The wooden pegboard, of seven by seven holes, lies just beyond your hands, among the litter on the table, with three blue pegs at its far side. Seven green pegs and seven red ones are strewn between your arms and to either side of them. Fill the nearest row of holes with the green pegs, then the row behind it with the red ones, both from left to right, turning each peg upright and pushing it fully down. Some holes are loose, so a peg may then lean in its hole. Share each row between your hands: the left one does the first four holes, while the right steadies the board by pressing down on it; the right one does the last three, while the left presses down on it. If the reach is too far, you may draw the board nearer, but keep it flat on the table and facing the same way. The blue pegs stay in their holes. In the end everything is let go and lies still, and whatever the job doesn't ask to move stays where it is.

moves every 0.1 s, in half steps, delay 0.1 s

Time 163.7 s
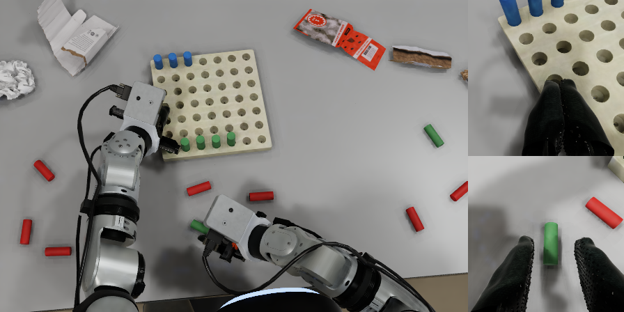C571 R493737304429563533542500591030e561709267 L474739357529559575593501464000e465695280

R506528499500502498500 L498516490494498501500
R506526501 L498514490494498501500
R506526501 L498516490494498501500
R504520503 L498516490494500499500
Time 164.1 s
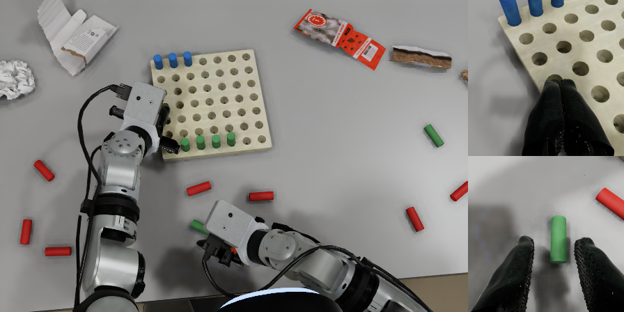C571 R493740303429562532543502590030e561709266 L474739357529560575593501464000e465695281

R504516503 L498516490494500499500
R506512503503502496470 L498516490494500501500
R506510503503502496470 L498514490494498501500
R506508503503500496483 L498514490494498501500
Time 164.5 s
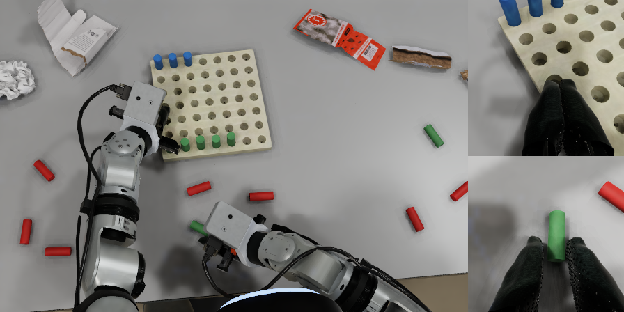C571 R493742303429562533543501590015e561710265 L474739357529559575593501464000e465695281

R506508503503500496489 L496516489494498501500
R506506501501500496489 L496516489494500501500
R506504501501500496489 L498516490494500499500
R504490503 L498516490494500499500
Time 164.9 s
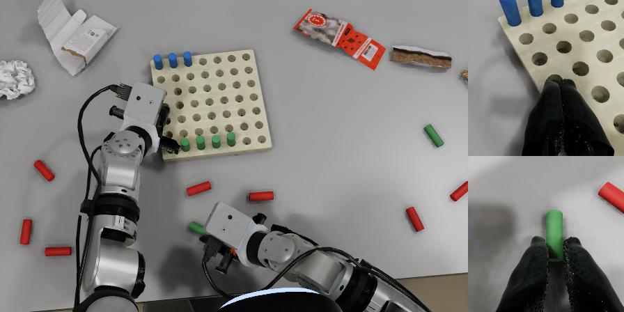C571 R493742304429562533543501590012e561710265 L474739357529559575593501464000e465695280

R499476504 L498514490494498499500
R486460510 L498514490494498501500
R468448513 L498516490494498501500
R472462510 L498516490494498501500
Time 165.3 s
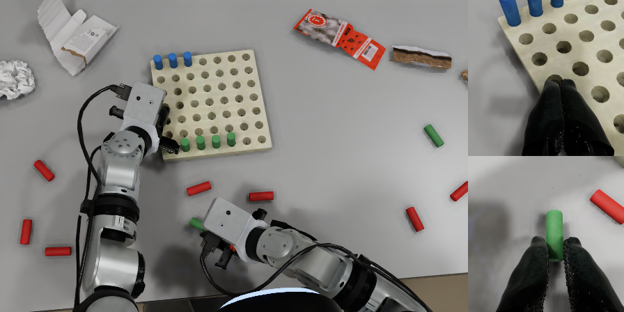C571 R492738305431564534543499590012e560709267 L474739357529559575593501464000e465695280

R490484502 L498516490494500501500
R500496500 L498516490494500499500
R498494500 L498516490494498501500
R498494500 L498514490494498501500
